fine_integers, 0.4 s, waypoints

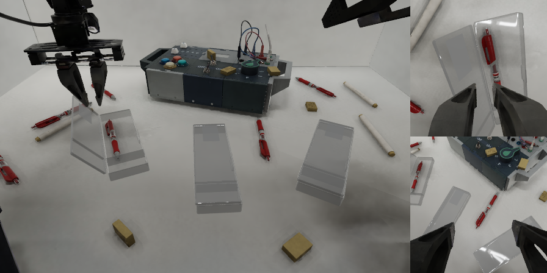R 212 -163 255, 60 41 -69, 49 -87 -9, 68. L 321 228 97, -3 0 -100, 15 -99 -1, 17. Camera -104 13 312, 81 0 -59, -1 -100 0
21162,-16338,25483,-25842,-6195,-10590,6840,32143,22828,9680,-31292,-2345,424,1665

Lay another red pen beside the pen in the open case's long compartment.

21168,-16335,25493,-25834,-6189,-10601,6840,35979,27623,13149,-31458,1300,22,2782
